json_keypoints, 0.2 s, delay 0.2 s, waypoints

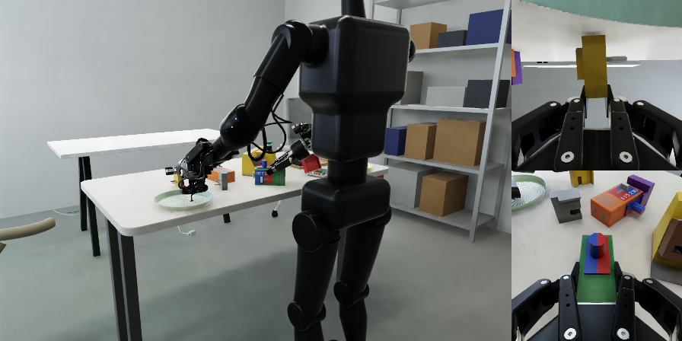R 307 65 55, 52 64 -57, 78 -63 0, 45. L 474 366 64, 95 -13 -27, 13 99 0, 22. Camera -728 878 369, 79 -57 -23, -59 -81 0
{"right": {"points": [245.4, -11.3, 123.7, 282.0, 85.8, 55.1, 332.9, 44.9, 55.3]}, "left": {"points": [359.6, 380.9, 96.3, 476.8, 386.6, 63.7, 471.3, 345.1, 63.6]}}

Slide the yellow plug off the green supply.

{"right": {"points": [245.7, -10.1, 123.9, 299.9, 72.6, 55.1, 315.4, 59.9, 55.0]}, "left": {"points": [359.6, 381.4, 96.4, 477.8, 395.1, 63.7, 470.4, 338.0, 63.5]}}
